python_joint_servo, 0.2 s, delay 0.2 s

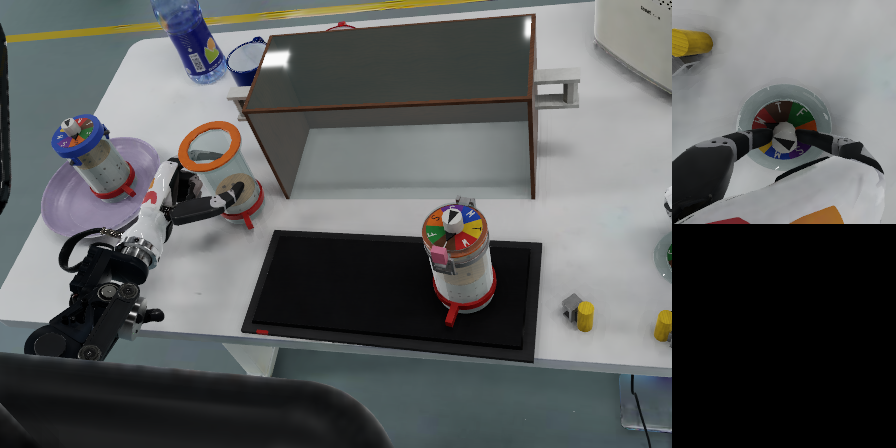R joints 63 -52 -12 73 -94 -3 3, 442 -348 24, -1 0 -100, 90 44 -1, 19, tips -8 111 203, -9 154 207, -16 119 145, -37 124 145, -55 128 144. L joints -12 10 -67 -68 82 20 -2, 509 231 73, 57 -79 -24, 81 58 0, 65, tips -16 103 185, -14 193 188, 1 134 131, 21 141 129, 39 150 128. Camera -16 -215 715, 54 32 -77, 21 -95 -25
right.servo_j([1.100, -0.907, -0.210, 1.268, -1.637, -0.054, 0.047])
right.gripper.move(0.019)
right.move_thumb(-0.008, 0.111, 0.203)
right.move_index(-0.009, 0.154, 0.207)
right.move_middle(-0.016, 0.119, 0.145)
right.move_ring(-0.037, 0.124, 0.145)
right.move_little(-0.055, 0.128, 0.144)
left.servo_j([-0.215, 0.182, -1.172, -1.194, 1.434, 0.343, -0.028])
left.gripper.move(0.065)
left.move_thumb(-0.016, 0.103, 0.185)
left.move_index(-0.014, 0.193, 0.188)
left.move_middle(0.001, 0.134, 0.131)
left.move_ring(0.021, 0.141, 0.129)
left.move_little(0.039, 0.150, 0.128)

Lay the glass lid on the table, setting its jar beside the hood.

right.servo_j([1.087, -0.889, -0.211, 1.245, -1.637, -0.076, 0.051])
right.gripper.move(0.000)
right.move_index(-0.009, 0.154, 0.206)
left.servo_j([-0.216, 0.180, -1.172, -1.193, 1.434, 0.343, -0.027])
left.gripper.move(0.019)
